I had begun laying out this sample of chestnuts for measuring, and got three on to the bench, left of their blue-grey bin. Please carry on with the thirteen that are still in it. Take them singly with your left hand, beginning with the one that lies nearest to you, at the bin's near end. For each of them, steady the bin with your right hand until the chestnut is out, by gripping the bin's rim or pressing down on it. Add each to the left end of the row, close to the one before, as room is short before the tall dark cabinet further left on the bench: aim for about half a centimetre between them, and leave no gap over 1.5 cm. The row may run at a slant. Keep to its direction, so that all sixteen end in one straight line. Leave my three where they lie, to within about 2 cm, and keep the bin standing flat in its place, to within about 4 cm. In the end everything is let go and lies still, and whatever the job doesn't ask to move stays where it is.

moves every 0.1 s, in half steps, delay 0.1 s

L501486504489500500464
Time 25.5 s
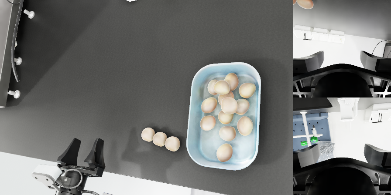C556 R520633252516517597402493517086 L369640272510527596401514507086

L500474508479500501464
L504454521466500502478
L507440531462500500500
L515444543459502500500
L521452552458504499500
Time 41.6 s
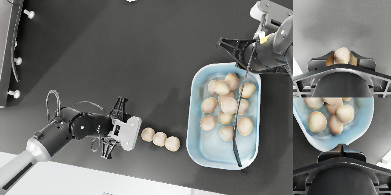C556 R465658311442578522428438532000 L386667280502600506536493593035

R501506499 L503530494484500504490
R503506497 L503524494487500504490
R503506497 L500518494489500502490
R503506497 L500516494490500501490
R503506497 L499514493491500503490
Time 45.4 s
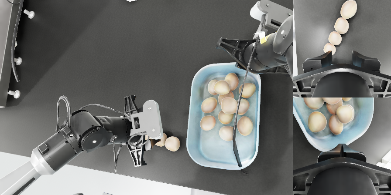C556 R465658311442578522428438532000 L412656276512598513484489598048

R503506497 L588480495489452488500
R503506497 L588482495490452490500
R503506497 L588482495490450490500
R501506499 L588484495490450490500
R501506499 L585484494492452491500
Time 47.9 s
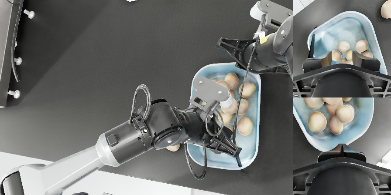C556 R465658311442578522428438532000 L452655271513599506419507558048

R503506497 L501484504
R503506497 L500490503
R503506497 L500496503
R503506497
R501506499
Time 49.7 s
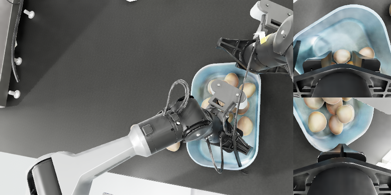C556 R465658311442578522428438532000 L452670272501600500419500559048

R501506499 L499512499499500501470
R503506497 L499512499499500501479
R503506497 L497512497499500501479
R501506499 L497512497499500501479
R503506497 L497490497501500499490
R503506497 L497470497503500494490
R503506497 L497428497508500485490
R501506499 L499388499512500475490
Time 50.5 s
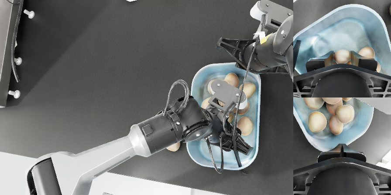C556 R465658311442578522428438532000 L452669272502600501419501559039

R501506499 L500396500512500478490
R503506497 L499424499509498483490
R503506497 L496464498503498492490
R503506497 L494486497
R503506497 L494494497
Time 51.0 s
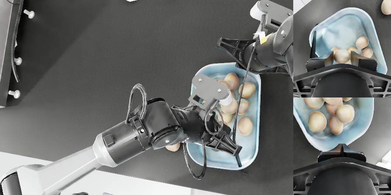C556 R465658311442578522428438532000 L453654272514599508420507559039

R503506497 L496494498
R503506497 L496494498
R503506497 L496492498
R503506497 L497494500
R503506497
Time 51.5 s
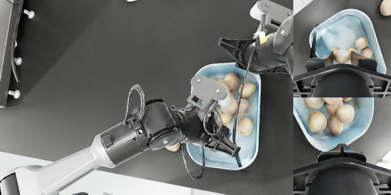C556 R465658311442578522428438532000 L453653272514599508420507559039

R503506497
R501506499
R501506499 L479502504503510503490
R503506497 L459502506504520504490
R503506497 L436502511507532507490
R503506497 L426502517508538506490
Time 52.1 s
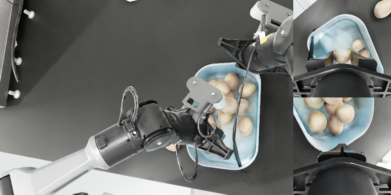C556 R465658311442578522428438532000 L448653271513599507423505564039

R503506497 L423504520510542505490
R503506497 L423504523510542505490
R501506499 L423506523510542505490
R501506499 L421508521511544506490
R503506497 L421510521511544506490
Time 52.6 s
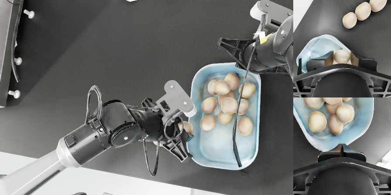C556 R465658311442578522428438532000 L431652274511599508443500582039

R503506497 L421512521511544506490
R501506499 L421516521511544506490
R503506497 L421518521512544508490
R503506497 L423520523511544509490
R503506497 L423522523510544510490
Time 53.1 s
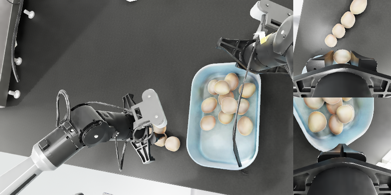C556 R465658311442578522428438532000 L413653277511599511470493595039

R503506497 L421522524511544512490
R501506499 L420522523511544512490
R503506497 L420522523509542513490
R503506497 L420524523508542514490
R503506497 L419526521508542514490
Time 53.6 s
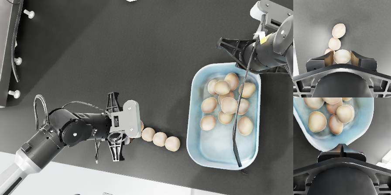C556 R465658311442578522428438532000 L395655280509598515499485599039

R503506497 L419526521507542516490
R503506497 L423534520501542516490
R503506497 L431540517495538515490
R501506499 L451538512494528511490
R503506497 L470548509487518509490
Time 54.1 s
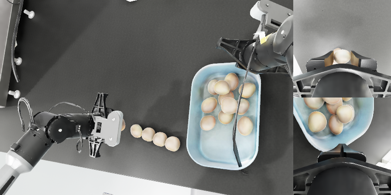C556 R465658311442578522428438532000 L380657283505598517527482595039

R503506497 L481554504480512508490
R501506499 L486556502479508506490
R503506497 L489550502481506506490
R503506497 L491542505484504504490
R503506497 L497536506487504504490
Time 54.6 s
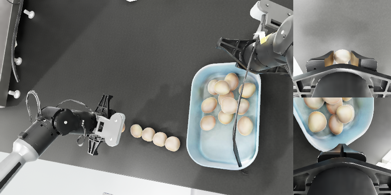C556 R465658311442578522428438532000 L376664283502600508534491594039

R503506497 L498534504487502504490
R503506497 L500534503486502502490
R503506497 L501536501486502502490
R503506497 L501534501487502501490
R503506497 L501528501490500501490
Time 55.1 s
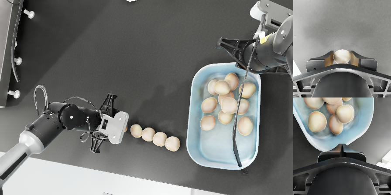C556 R465658311442578522428438532000 L375668283501600503536497593039

R503506497 L501522501492500500490
R501506499 L500518500493500501490
R501506499 L501518499493500501490
R503506497 L501518499493500501490
R503506497 L501518499493500501490
R503506497 L500514500494500500490
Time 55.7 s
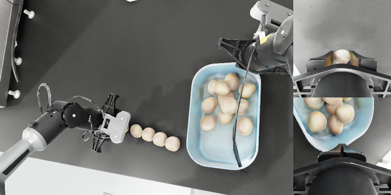C556 R465658311442578522428438532000 L375669283500600502536498593039

R503506497 L500508500
R501506499
R501506499
R503506497
R503506497
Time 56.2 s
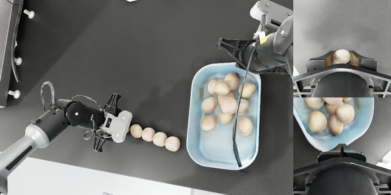C556 R465658311442578522428438532000 L375671283500600500537500593039

R503506497 L496500501
R501506499 L491502503
R503506497 L491504503
R503506497 L496506501
R503506497 L500504500500500500514
R501506499 L500504500500500500513
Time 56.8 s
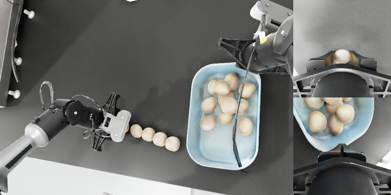C556 R465658311442578522428438532000 L374671284500600500536500593040

R503506497 L500502497499500501510
R503506497
R503506497
R501506499
R501506499 L500480500509498497500
R503506497 L501458501519496496500
R503506497 L518440499526484492500
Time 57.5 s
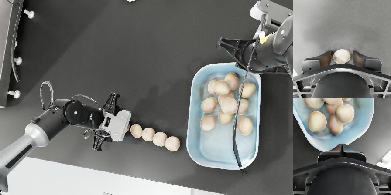C556 R465658311442578522428438532000 L374670285501600502536498593051

R503506497 L536432494527474488500
R503506497 L556446489518464484500
R501506499 L567458487509458481500
R503506497 L573474484501454480500
R503506497 L578478487496450479500
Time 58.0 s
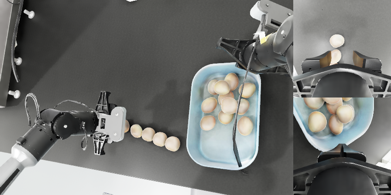C556 R465658311442578522428438532000 L382660284506599516517483597051

R503506497 L581480493496450479500
R503506497 L581480493494450479500
R503506497 L581484493492450480492
R503506497 L582486492489452480492
R503506497 L582486492488452481500
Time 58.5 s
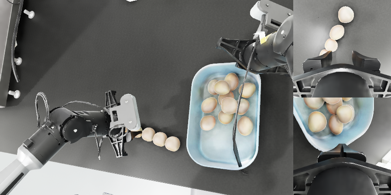C556 R465658311442578522428438532000 L397657282512598516482487597046

R503506497 L582486492488452481500
R503506497 L582484492488450481500
R501506499 L582484492489450483500
R503506497 L582484492488450484500
R503506497 L582484492486452483500
